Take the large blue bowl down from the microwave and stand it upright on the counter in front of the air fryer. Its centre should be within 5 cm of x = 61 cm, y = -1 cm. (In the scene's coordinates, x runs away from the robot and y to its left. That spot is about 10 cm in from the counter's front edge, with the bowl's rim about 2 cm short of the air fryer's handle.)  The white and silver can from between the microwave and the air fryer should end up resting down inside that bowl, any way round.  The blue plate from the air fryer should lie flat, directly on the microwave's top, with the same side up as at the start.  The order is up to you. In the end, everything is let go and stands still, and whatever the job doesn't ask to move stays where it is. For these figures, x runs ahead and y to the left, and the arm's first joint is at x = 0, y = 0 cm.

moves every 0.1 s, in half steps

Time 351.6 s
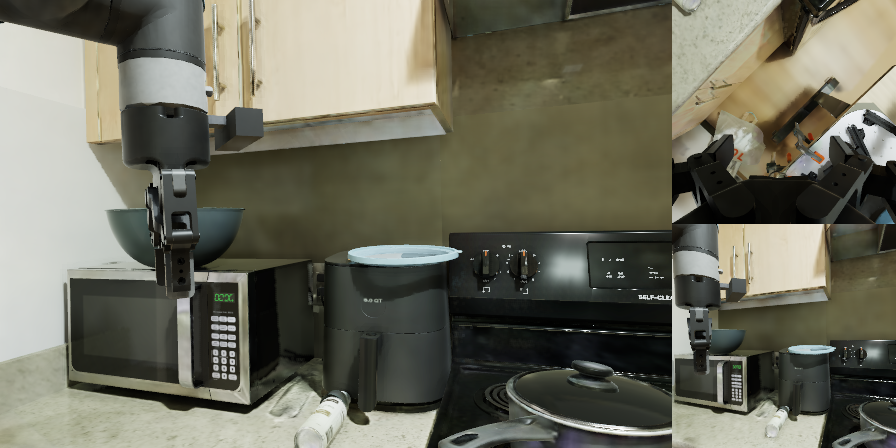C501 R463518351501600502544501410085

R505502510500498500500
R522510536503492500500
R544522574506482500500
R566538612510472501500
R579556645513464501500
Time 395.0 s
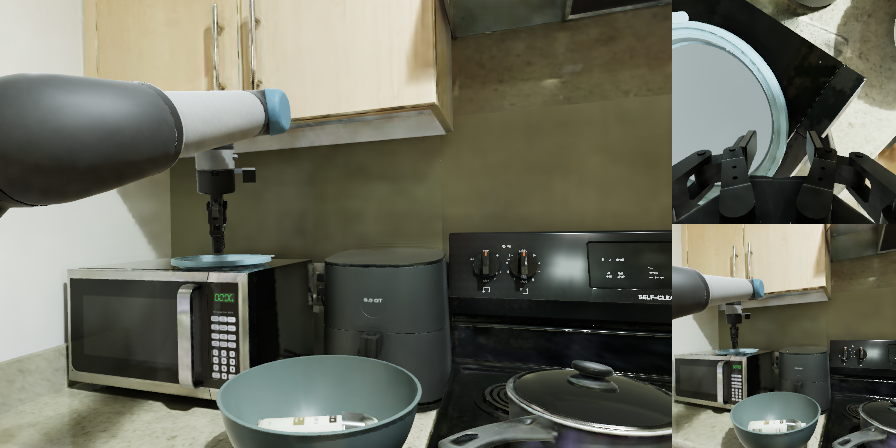C501 R440513480497598517519517403052

R503474481500500500514
R504474480500500500516
R507474477500502500515
R507474477501502501514
R507472477500500500511
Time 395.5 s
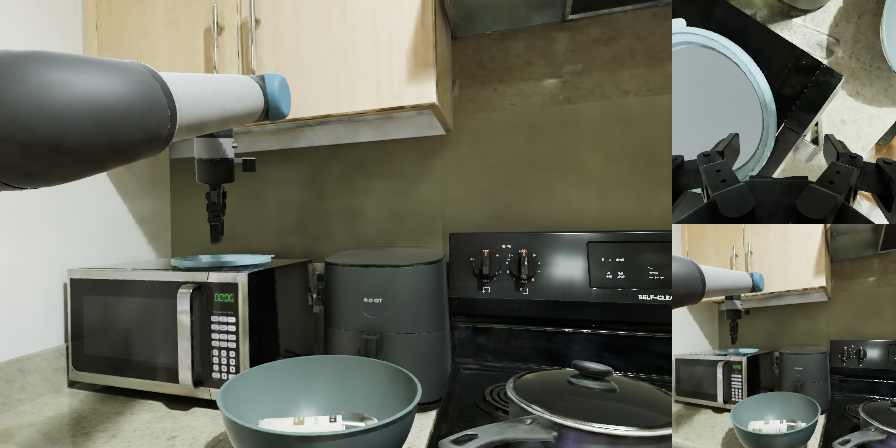C501 R440509475496598517518517403075

R506474476500500500510
R505482483500500500509
R504490490
R503494500
R503494500
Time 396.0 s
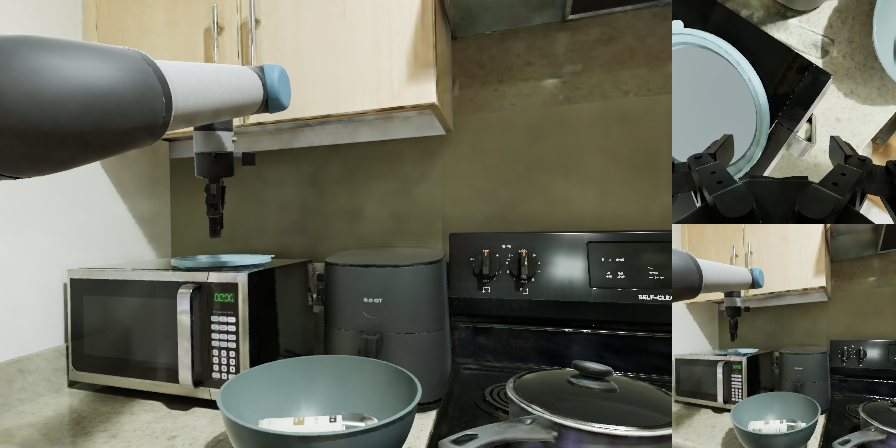C501 R441506473496599517518517403085

R503494500
hold
hold
hold
hold
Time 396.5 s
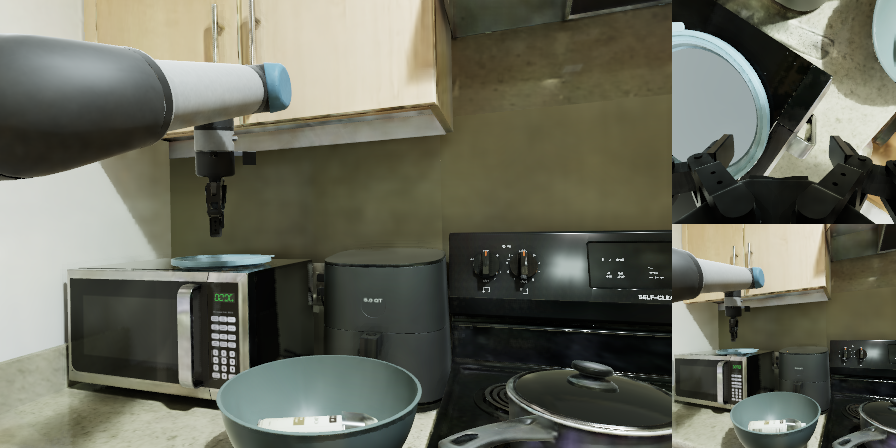C501 R441506473496598517518517403085

hold
hold
hold
hold
hold
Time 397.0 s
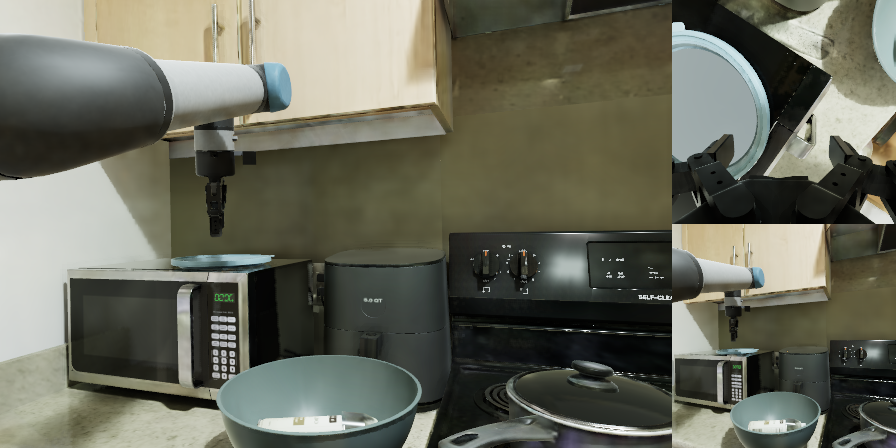C501 R441506473496598517518517403085

hold
hold
hold
hold
hold
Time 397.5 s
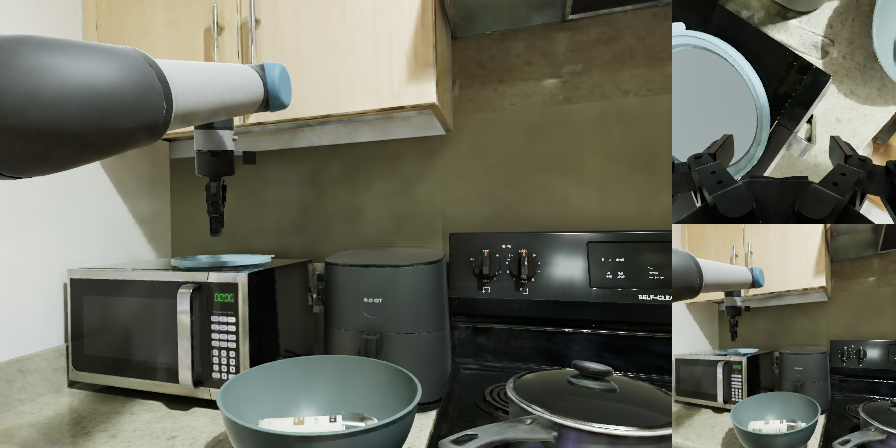C501 R441506473496598517518517403085

done
